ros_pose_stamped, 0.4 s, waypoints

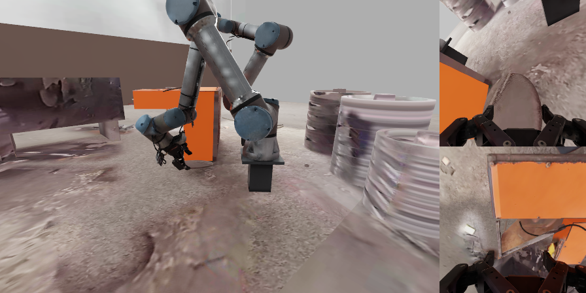R 371 -384 562, 47 1 -88, 0 100 1, 88. L 326 186 59, -49 -48 -73, -3 85 -53, 88. Camera 128 1172 453, 5 -95 -30, -100 -5 0
right_pose: {position: {x: 0.3713, y: -0.3837, z: 0.5616}, orientation: {x: 0.001, y: 0.970, z: 0.004, w: 0.244}}
right_gripper: {position: 0.0876}
left_pose: {position: {x: 0.3262, y: 0.1859, z: 0.0594}, orientation: {x: -0.053, y: -0.929, z: 0.272, w: 0.246}}
left_gripper: {position: 0.0876}

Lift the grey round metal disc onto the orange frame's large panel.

left_pose: {position: {x: 0.3262, y: 0.1839, z: 0.0674}, orientation: {x: -0.069, y: -0.918, z: 0.304, w: 0.244}}
